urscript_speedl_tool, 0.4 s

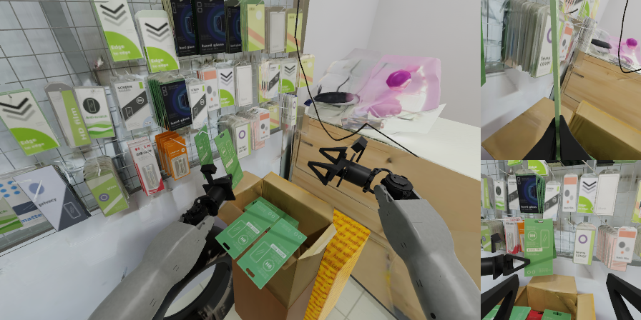R 230 354 562, -80 -14 59, 59 0 80, 89. L -47 467 619, 37 0 93, 88 -33 -35, 3. Base. Camera 1737, -1 54 84, 100 2 0

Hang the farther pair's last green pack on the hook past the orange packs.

speedl(in_tool([0.000, 0.000, 0.000, 0.00, 0.00, 0.00]), a=5) # right
rq_move(4) # right
speedl(in_tool([-0.011, -0.072, -0.001, 0.03, 0.13, 0.33]), a=5) # left
rq_move(255) # left
set_base([0.000, 0.000, 0.000])
